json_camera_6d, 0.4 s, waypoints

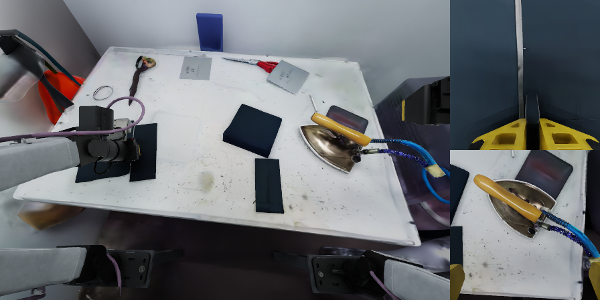R 374 -64 315, 3 2 100, 100 4 -3, 94. L -311 5 602, -5 3 100, 99 -12 6, 8. Camera 552, -1 -46 -89
{"right": {"position": [0.374, -0.064, 0.315], "rotation": [0.036, -0.999, 0.016, 0.999, 0.035, -0.030], "gripper": 0.094}, "left": {"position": [-0.311, 0.005, 0.602], "rotation": [-0.124, -0.992, 0.024, 0.991, -0.123, 0.056], "gripper": 0.008}}

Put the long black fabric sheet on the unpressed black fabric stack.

{"right": {"position": [0.374, -0.064, 0.315], "rotation": [0.036, -0.999, 0.015, 0.999, 0.035, -0.030], "gripper": 0.094}, "left": {"position": [-0.264, -0.057, 0.484], "rotation": [-0.048, -0.996, 0.075, 0.976, -0.031, 0.214], "gripper": 0.000}}
